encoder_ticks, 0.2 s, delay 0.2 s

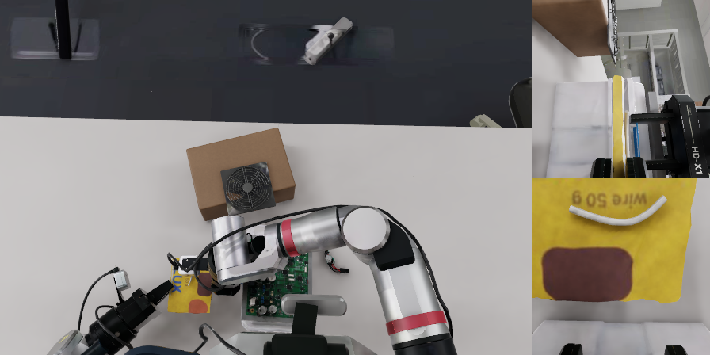R joints -113 -14 90 -87 95 -64 100, 247 147 149, 0 14 -99, 100 1 0, 48. L joints 13 54 -18 -83 2 -65 -24, 211 284 129, 67 -74 -3, -2 -6 100, 6. Camera 59 33 1261, 36 2 -93, 4 -100 -1
768,1884,3075,1056,3127,1319,3190,48,2195,2667,1838,1102,2074,1312,1778,6

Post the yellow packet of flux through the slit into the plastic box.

768,1884,3075,1056,3127,1319,3190,34,2221,2691,1811,1090,2113,1304,1807,0
